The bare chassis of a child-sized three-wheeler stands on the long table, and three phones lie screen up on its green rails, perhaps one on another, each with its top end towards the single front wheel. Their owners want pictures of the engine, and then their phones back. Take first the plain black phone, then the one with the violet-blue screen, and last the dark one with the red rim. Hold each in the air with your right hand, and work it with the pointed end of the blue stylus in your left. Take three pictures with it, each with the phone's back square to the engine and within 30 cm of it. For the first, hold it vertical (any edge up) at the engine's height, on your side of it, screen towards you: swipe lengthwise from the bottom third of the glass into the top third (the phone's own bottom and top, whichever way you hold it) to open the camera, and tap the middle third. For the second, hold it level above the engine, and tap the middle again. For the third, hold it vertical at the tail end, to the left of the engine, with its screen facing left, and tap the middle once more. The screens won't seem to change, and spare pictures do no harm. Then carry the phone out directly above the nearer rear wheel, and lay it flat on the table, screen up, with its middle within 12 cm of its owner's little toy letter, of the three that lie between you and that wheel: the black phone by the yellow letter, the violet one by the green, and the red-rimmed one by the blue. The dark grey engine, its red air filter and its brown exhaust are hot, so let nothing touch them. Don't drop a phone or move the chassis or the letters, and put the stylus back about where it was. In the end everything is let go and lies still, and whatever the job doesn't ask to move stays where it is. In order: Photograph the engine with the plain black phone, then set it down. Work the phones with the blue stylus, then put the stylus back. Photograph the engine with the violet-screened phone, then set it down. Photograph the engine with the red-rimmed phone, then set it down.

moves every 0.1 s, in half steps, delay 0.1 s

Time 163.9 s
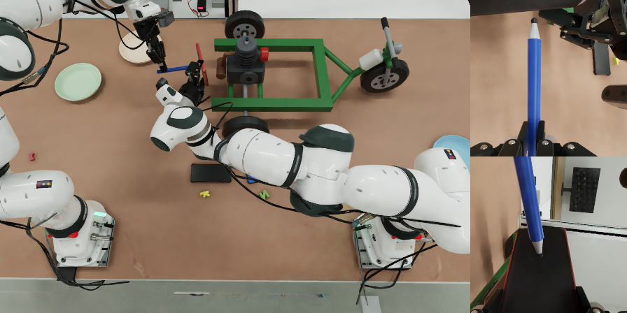C567 R473705421528517594493402520076e552654304 L435712422527581448496447415012e368618355

R496500495
hold
hold
hold
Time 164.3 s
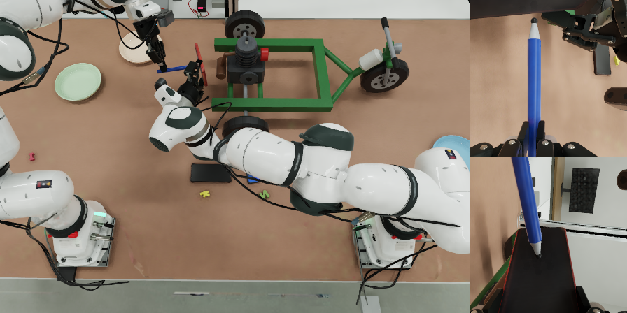C567 R472705421528517594494402520076e552654304 L435712422527581448496447415012e368618355

hold
hold
hold
hold
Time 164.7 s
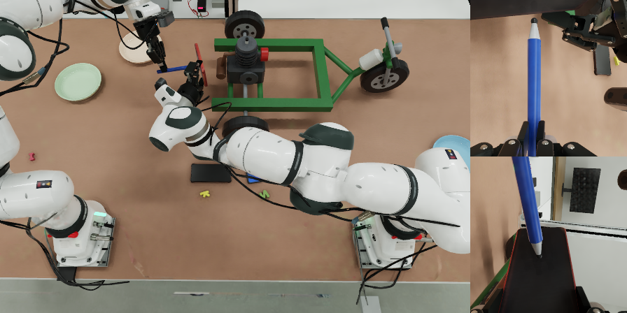C567 R472706421528518594494402520076e553654305 L435713423527581448496447415012e368618355

hold
R504502499
R504504501
R504504501
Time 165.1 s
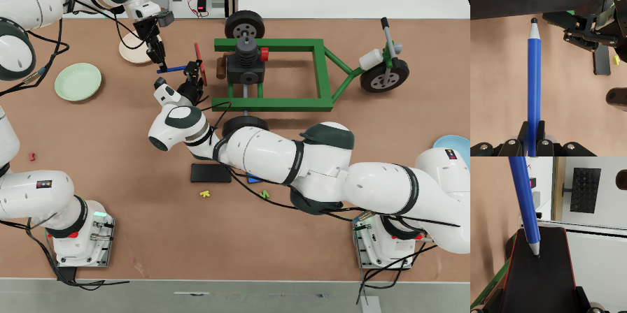C567 R472705421528518594494402521076e553654305 L435712422527581448496447415012e368618355

R504502501
hold
hold
hold
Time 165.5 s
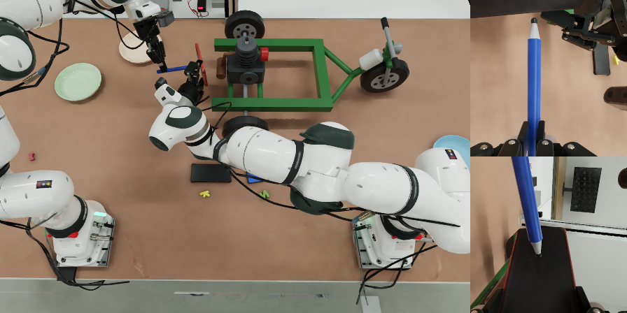C567 R472705421529518594494402521076e553654305 L435712422527581448496447415012e369619355

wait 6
L517500507
L538500513
L542500514
L542502512
L533504511
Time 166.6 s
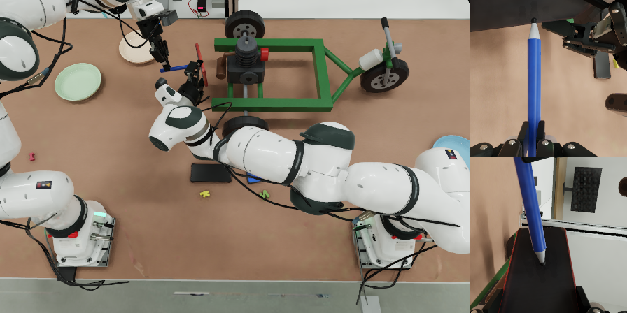C567 R472705421529519594494402521076e553654305 L440712423527581448494447415012e370620357

L524504509
L522502510
R494498500 L524500509
R493498498 L522500510
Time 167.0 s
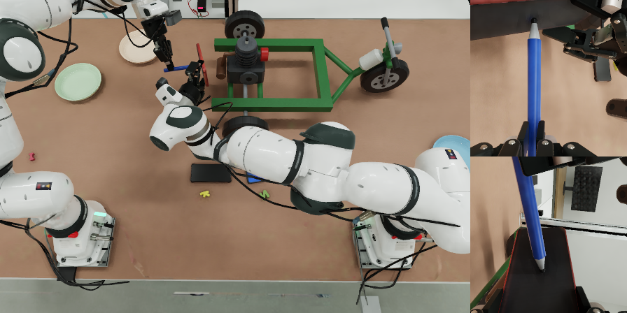C567 R473706421529519594494402521076e553653305 L441712424527581447493447416012e371622358

R491498499 L521500508501494502490
R491498499 L521500508501494502490
R491498499 L521502508501494502490
R491498499 L499502503501494502490
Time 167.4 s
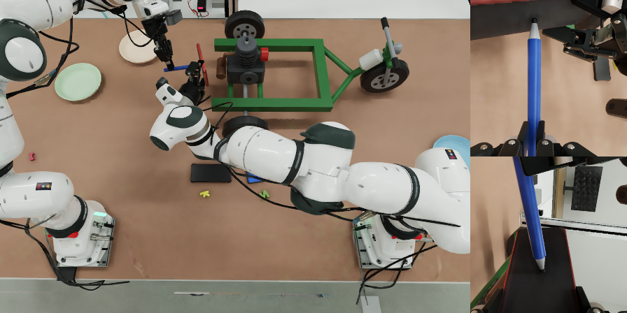C567 R473706421529519594494403521076e553653304 L441712424526581447493446416012e371623358

R491498499 L476502497501494502490
R495494485504500505490 L466504492501492504490
R500488473505504511490 L458506488501492504490
R519480440513512521490 L446512475504488507490
R538472415518520530490 L436516463505486511490
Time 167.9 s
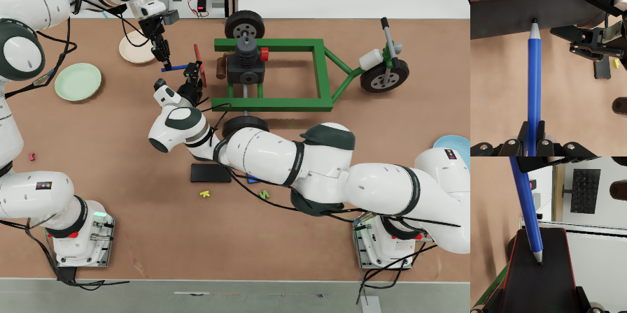C567 R470705418527518595499402519076e553652301 L437713425527580447496446416012e370622358

R571466379524534543490 L428522451509480514490
R600464356525544553490 L420524437510476518490
R626472347523552560490 L419526429510472520490
R641480349520558565490 L422528424510470520490
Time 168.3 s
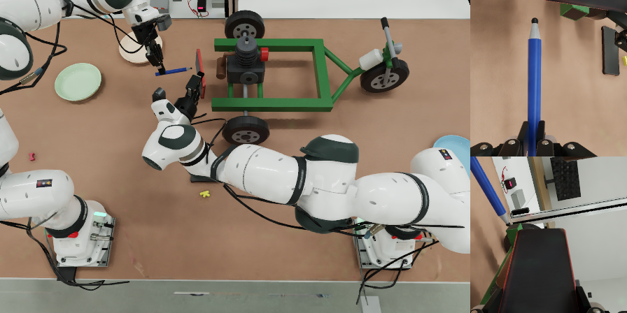C567 R476698398536513593527404503076e553647291 L430718422526584452505449414012e367616353

R651488361517562568490 L427528422512468519490
R652494371515564569490 L431528421514466517490
R652502383515566569490 L433528420514464517490
R650508388515566567490 L431530421514464519490
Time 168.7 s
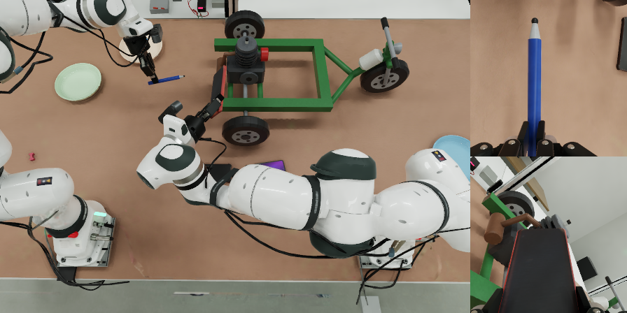C567 R490696379551519584555418485076e557638281 L424723416525588459517454413012e365608346

R647518395514570565490 L427530420516462518490
R646526398513572563490e548414493 L427530422516462518490
R648538403512574559490e549416502 L425530421516462518490
R651546407512576557490 L421530422518462517490
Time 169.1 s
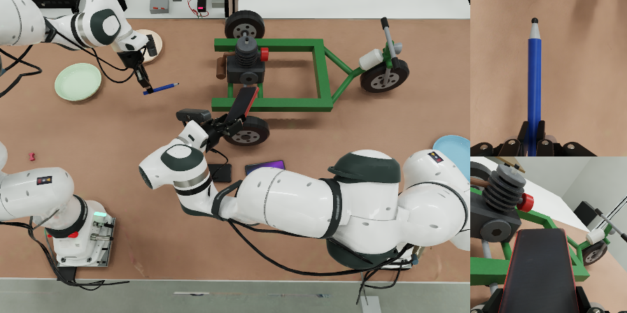C567 R506698365565532568572445457076e562628276 L418729410523592468533462413012e366601337

R659562413510580551490 L422528424517460516490
R667570416510584547490 L419528423517460516490
R675582424509586543490 L417528423518460517490
R678594432511584541490 L418526425520460517490
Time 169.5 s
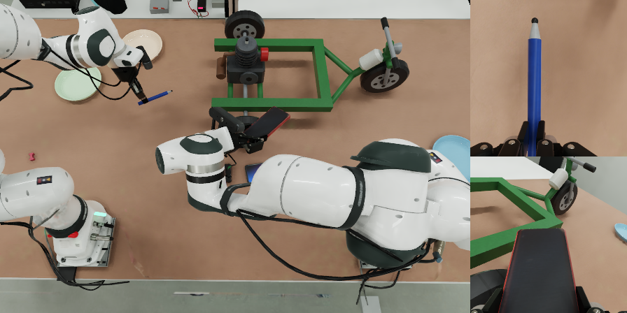C567 R525706354575548545562470428076e569618277 L412735402521595478547471417012e368596329

R681602437511584536490 L420524424520462517490
R683604436511584534490e572422542 L420522424519464515490
R677604436510582531490e571426547 L420518424522464516490
R669600437510582531490 L420514426524466516490
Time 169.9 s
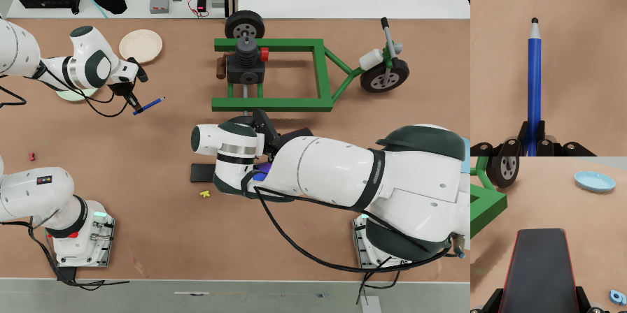C567 R552723349578560518529491405076e576609281 L405742395517598490561481423012e370593321

R650592438507576529490 L422510426524468516490
R635584441506572527490 L426508425524470516490
R605576446505560522490 L432508431521474514490
R581570452503552518490e514488510 L439510437521476512490
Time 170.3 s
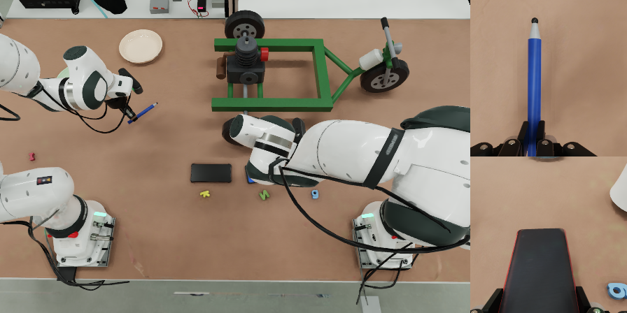C567 R570736346573569501502500400076e581604284 L399745389513599499569491428012e371591317

R548568460500538513490e486512496 L447516450516482510490
R525566471499528509490 L452524461511484509490
R507564483499518503490 L457528469509488508490
R500564494499512498490 L461536476506490506490
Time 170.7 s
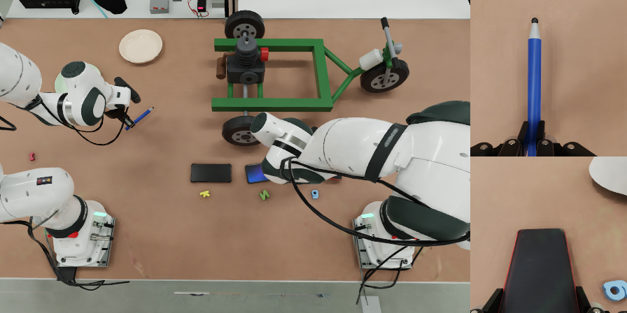C567 R577747341565575491485501401076e581604285 L397749384509599507573498431012e371591316

R499560498499508496490 L464542480503490503490
R498554501497508497490e437562480 L468544479501490502490
R499542503495508497490e447554479 L474536479500492500490
R499534503495506497490 L479526481502492499490
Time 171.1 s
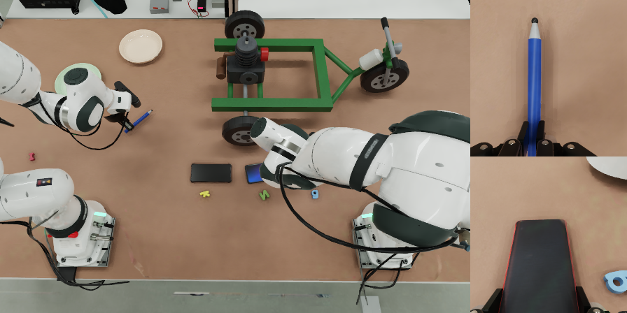C567 R577753340566575490484502401076e577608283 L394754383508599507574499432012e370592321

R499524503495504497490 L481512487502494499490
R498518501 L480504489503494501490
R497514499496504499490 L478500490503494501490
R497514497496504499490 L476498491503494501490
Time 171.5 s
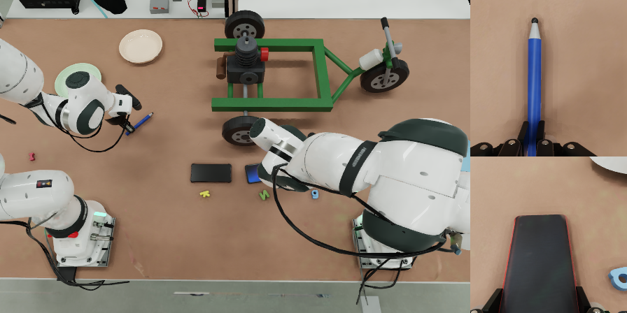C567 R577754341566574491483502401076e574610282 L395756383508599507573499432012e369594324

R497514497496504499490 L478498490503492501490
R499512496496504499490 L480498489503494501490
R499508498 L483500486
R501504497 L490498487
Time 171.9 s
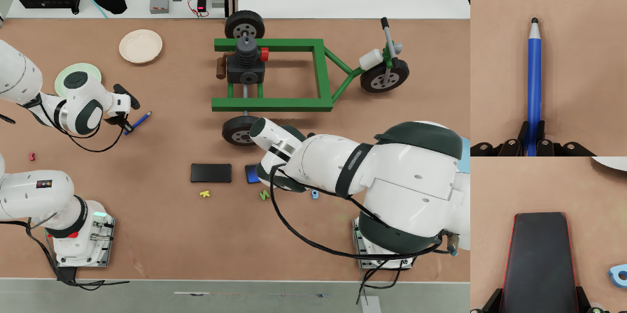C567 R577755341566575489483501401076e573612281 L393756383508599508575499434012e369594324

L496496489
L497496490
R501498496 L497496490
R501498496 L497496490
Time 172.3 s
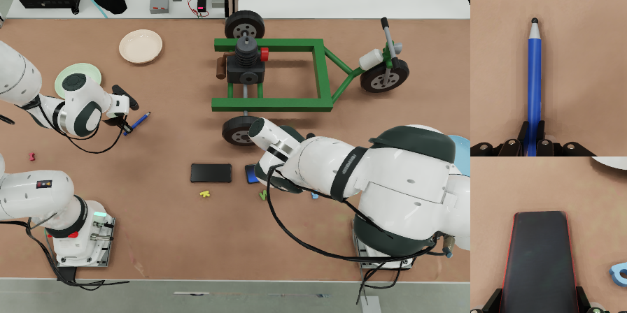C567 R577756341566574489482501402076e572613281 L392756383508599509575500434012e369594324

R501498496 L497496490
R501496497 L497496490
R501496497 L498496492
R499496498 L497496497
R499496496 L498496501
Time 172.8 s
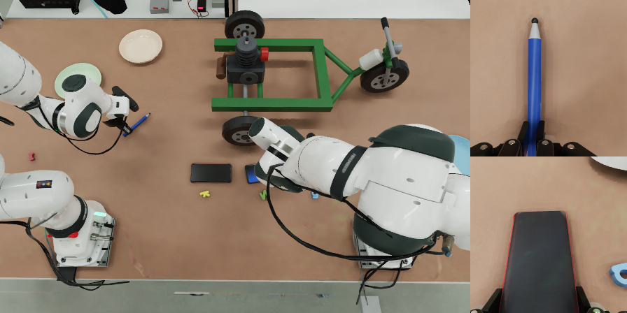C567 R577756341566574488482501402076e572613281 L392756381508599509575500434012e369593323

R499496496 L499496504
R499496496 L500496506
R499496496 L500496506
R499496496 L500496506
R499496496 L500498506
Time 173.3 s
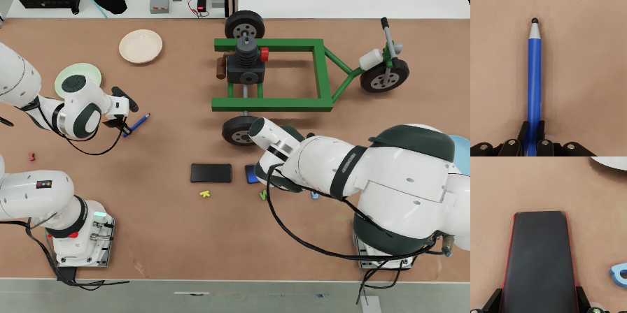C567 R577756341566574488482501402076e572613281 L392756381507599509575500434012e369593323

R499496496 L499498504
R499496498 L501500504
hold
hold
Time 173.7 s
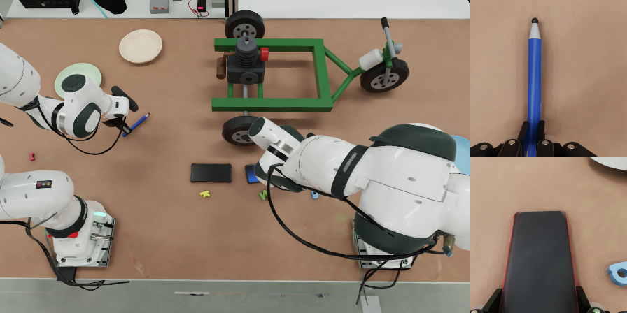C567 R576756340566574488482500402076e572613281 L392755381507599509575500434012e369593322

R504498501
R505500503
R505500503 L501500504
R505500503502500499514 L501500504500500500523
R504498501502500499513 L501502502500500500523
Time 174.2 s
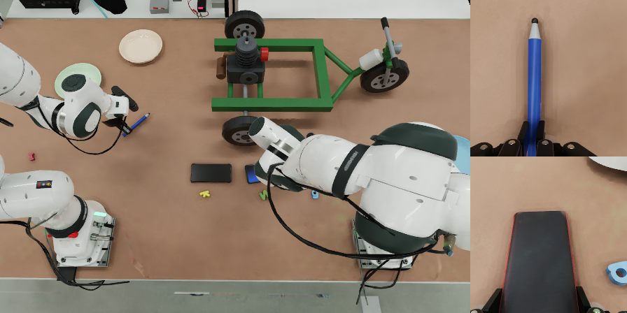C567 R576756340566574487481500402076e572613282 L392755381507599509575500434012e369593322

R504498501502500499513 L501502502500500500523
R503498501502498499508 L500502500500500500514
R499490503e500502485 L500496500
R497484503e503500482 L500490500
